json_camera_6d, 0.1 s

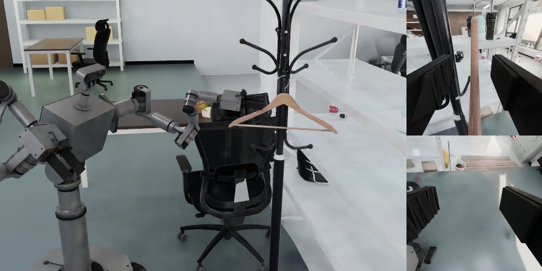R -384 105 1228, 67 74 -5, -19 10 -98, 72. L 240 -132 1774, 98 16 -11, -16 36 -92, 44. Base. Camera 1739, 0 -94 -34
{"right": {"position": [-0.384, 0.105, 1.228], "rotation": [0.721, -0.662, -0.204, -0.187, 0.098, -0.977], "gripper": 0.072}, "left": {"position": [0.240, -0.132, 1.774], "rotation": [0.105, -0.919, -0.379, -0.159, 0.361, -0.919], "gripper": 0.044}, "base": [0.000, 0.000, 0.000]}

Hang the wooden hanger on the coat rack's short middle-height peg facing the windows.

{"right": {"position": [-0.383, 0.105, 1.228], "rotation": [0.721, -0.662, -0.203, -0.187, 0.097, -0.978], "gripper": 0.072}, "left": {"position": [0.229, -0.134, 1.775], "rotation": [0.108, -0.918, -0.381, -0.159, 0.363, -0.918], "gripper": 0.042}, "base": [0.000, 0.000, 0.000]}
